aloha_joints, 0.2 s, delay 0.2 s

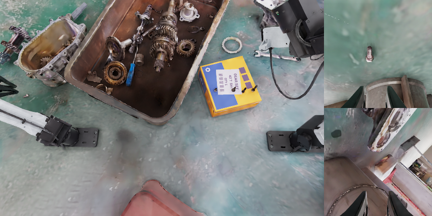R joints 38 69 61 -54 52 -69, 287 -346 227, 71 -45 -55, 69 25 68, 22. L joints 66 109 77 -74 21 -49, 168 634 63, 22 -39 -90, 88 47 1, 23. Camera -114 6 705, 31 8 -95, 3 -100 -8
[1.158, 1.909, 1.351, -1.299, 0.361, -0.847, 0.23, 0.661, 1.208, 1.058, -0.937, 0.904, -1.209, 0.22]

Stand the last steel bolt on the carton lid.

[1.166, 1.927, 1.335, -1.295, 0.372, -0.865, 0.22, 0.649, 1.193, 1.025, -0.924, 0.877, -1.208, 0.22]
